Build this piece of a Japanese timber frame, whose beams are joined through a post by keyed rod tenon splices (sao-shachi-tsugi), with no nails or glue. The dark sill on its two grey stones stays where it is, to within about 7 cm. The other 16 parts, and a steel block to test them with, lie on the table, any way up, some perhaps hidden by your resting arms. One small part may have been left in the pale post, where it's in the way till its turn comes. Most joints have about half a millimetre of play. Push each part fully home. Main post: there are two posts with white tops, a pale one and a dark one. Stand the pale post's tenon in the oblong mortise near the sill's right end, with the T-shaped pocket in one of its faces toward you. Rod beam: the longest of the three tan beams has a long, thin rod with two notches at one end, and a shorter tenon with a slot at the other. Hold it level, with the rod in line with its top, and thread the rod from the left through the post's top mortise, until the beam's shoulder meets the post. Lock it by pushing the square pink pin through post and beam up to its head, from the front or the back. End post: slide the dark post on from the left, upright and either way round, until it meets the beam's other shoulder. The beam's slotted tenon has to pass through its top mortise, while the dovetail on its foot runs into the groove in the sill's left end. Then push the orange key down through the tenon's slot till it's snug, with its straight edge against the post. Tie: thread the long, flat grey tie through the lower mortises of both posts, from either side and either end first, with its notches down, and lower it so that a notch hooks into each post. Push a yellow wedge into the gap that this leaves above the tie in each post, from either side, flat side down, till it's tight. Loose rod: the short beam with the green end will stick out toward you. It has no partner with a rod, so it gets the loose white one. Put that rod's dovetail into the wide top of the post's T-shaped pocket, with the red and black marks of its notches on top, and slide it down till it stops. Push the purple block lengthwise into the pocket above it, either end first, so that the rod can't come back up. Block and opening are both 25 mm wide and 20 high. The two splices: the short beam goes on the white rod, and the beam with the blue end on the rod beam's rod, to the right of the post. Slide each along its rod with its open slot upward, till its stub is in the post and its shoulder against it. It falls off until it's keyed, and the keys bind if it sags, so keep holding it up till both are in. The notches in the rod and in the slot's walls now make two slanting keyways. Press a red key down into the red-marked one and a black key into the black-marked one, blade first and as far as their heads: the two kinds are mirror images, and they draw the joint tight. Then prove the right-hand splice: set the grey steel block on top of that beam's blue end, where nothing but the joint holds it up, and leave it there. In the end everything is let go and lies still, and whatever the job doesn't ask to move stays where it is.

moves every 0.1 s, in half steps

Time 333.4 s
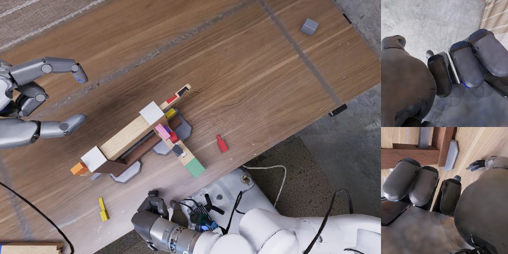C578 R478667235496586551600504501049e593639217 L460582278585551510509467594042e438585177

R454540456496500499500
R475532477
R482522481
R490510490
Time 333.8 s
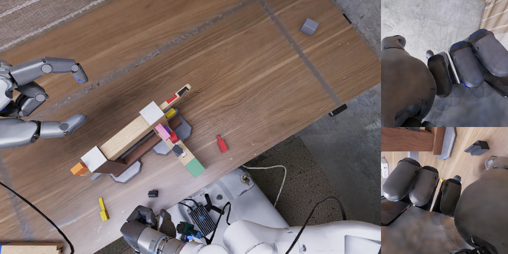C578 R473672230496587550600504501049e589639215 L460582278585551510509467594042e438585177

R497504496
hold
hold
R500526518500502500500
R497550535
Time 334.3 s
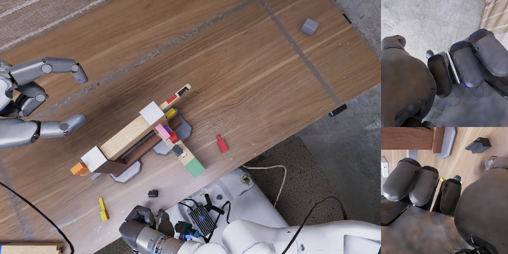C578 R471675231495587549600505501049e589639215 L460582278585551510509467594042e438585177

R503548536
R503546536
R500550537
R506552538502502498489
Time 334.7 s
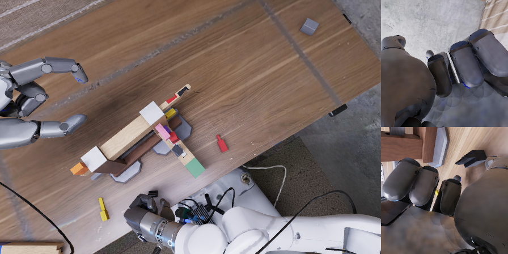C578 R471685237496587550600504500048e591638218 L460582278585551510509467594042e438585177

R505542532502502498489
R502524518500502498495
R503514514
R502504508500502500460
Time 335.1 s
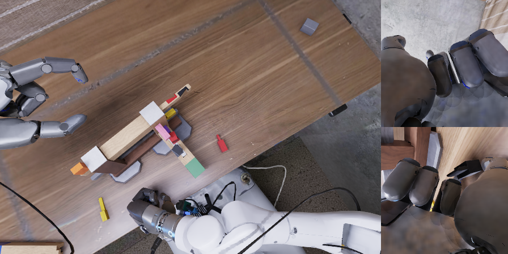C578 R472689240497587550600503500030e591638220 L460582278585551510509467594042e438585177

R501500506500502500460
R501500504500500500483
R501500504502500500483
R503500504502500500483
R502478502
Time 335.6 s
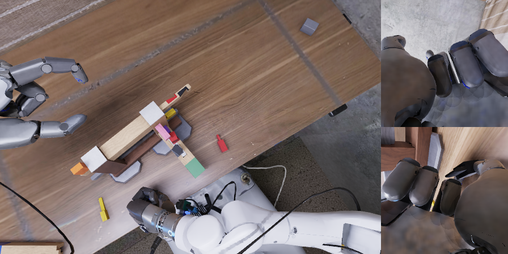C578 R472689240498587550600503499020e591638220 L460582278585551510509467594042e438585177

R502456502
R496438503
R495434505
R495460505
